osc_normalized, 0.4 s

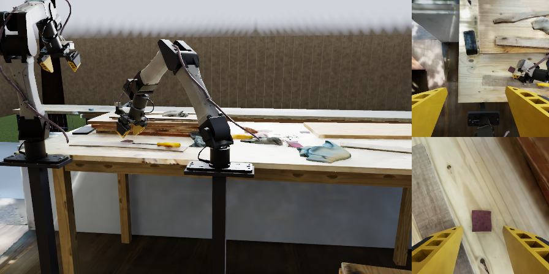R 315 106 36, 19 42 -89, 90 -44 -1, 62. L 278 354 305, 47 -1 -88, 2 -100 2, 94. Camera -956 -406 326, 96 14 -22, 14 -99 0

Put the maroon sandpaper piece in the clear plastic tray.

[0.001, 0.001, 0.000, 0.000, 0.000, 0.000, -0.35, 0.000, 0.000, 0.000, 0.000, 0.000, 0.000, -1.00]
